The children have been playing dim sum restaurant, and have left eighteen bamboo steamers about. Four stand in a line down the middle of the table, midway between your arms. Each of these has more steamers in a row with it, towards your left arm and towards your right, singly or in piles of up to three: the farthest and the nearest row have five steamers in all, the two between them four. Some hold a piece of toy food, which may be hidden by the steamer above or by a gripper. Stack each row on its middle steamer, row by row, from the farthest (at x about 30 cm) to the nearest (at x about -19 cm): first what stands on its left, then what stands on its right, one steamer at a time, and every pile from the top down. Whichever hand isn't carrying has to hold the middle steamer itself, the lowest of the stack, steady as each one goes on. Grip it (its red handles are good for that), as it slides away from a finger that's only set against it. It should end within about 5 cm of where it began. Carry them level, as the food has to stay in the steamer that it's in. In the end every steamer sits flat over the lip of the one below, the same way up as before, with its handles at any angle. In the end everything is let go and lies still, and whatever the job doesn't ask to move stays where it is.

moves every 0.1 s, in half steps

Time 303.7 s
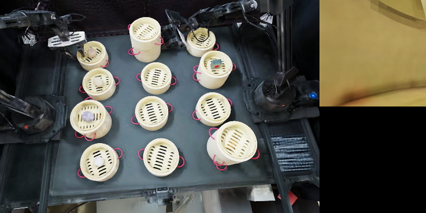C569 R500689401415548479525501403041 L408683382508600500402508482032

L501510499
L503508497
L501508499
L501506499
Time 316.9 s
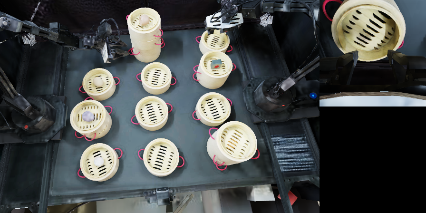C569 R560676404490593535401496484050 L462681390583551523474499597037

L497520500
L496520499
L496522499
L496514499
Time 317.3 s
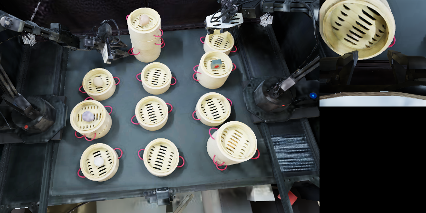C569 R560676404490593535401496484050 L462683389583551522474501597037

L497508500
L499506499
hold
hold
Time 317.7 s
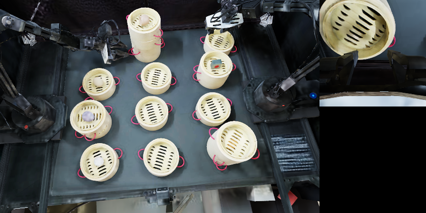C569 R560676404490593535401496484050 L462684390583552522474502596037

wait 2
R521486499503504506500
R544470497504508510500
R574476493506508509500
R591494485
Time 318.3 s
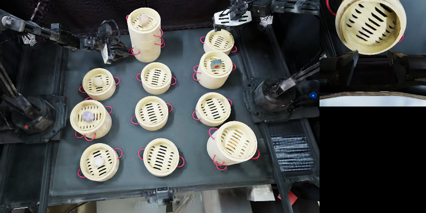C569 R568672404488592538401493485050 L462684390583552522473502596037

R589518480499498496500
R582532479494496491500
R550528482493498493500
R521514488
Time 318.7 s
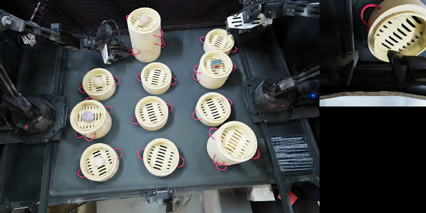C569 R581675403491593536401497484050 L462684390583551522473502596037

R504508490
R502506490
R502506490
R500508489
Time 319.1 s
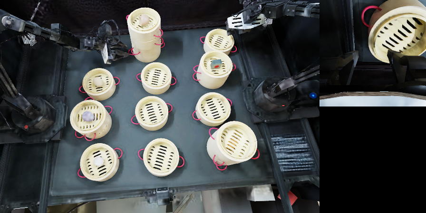C569 R581675402491593535401497484050 L462684389583552522473502596037

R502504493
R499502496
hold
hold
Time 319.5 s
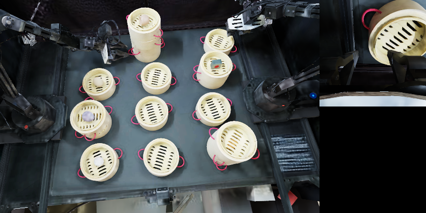C569 R581676402491593535401497484050 L462684389583552522473502596037

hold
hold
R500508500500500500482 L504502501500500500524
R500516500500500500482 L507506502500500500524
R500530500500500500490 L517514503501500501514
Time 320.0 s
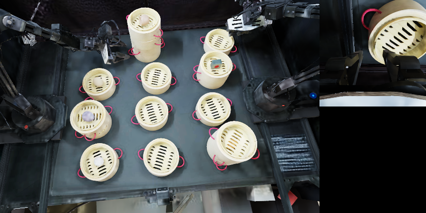C569 R581677402491593536401496484033 L462685390583552522473503596060

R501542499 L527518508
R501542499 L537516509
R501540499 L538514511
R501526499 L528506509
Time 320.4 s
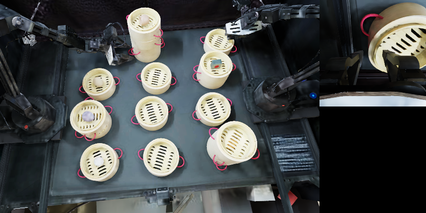C569 R581683402490593536401496484033 L466688391582552522472503596060

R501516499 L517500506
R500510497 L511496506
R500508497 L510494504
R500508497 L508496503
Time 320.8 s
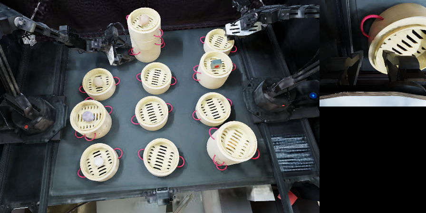C569 R581684402491593536401496484033 L466689391582552522472503596060

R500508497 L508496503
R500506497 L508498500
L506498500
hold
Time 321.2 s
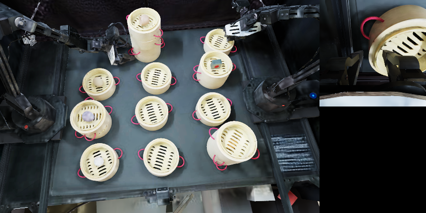C569 R581684402491593535401496484033 L467688391582552522473502596060

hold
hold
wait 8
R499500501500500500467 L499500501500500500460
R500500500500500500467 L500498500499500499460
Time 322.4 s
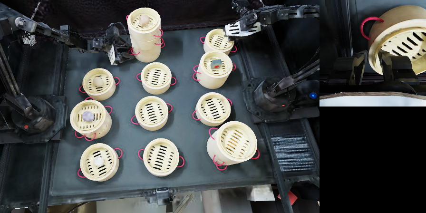C569 R581684402491593535401496484016 L467688391582552522473501596044

R499498501500500500482 L500500500500500500460
R500500500500500500488 L499498501500500500460
R501498501500500500488 L499498501499500499461
R500498500500500500488 L500498500500500500461
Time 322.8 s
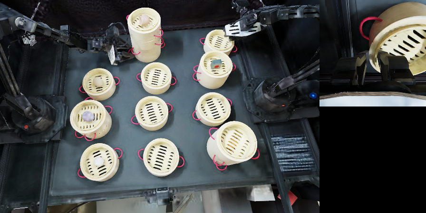C569 R581684402491593535401496484013 L467688391582552522473501596040

R500488500
R500480500
R483456503501496501490
R464432509504492501490
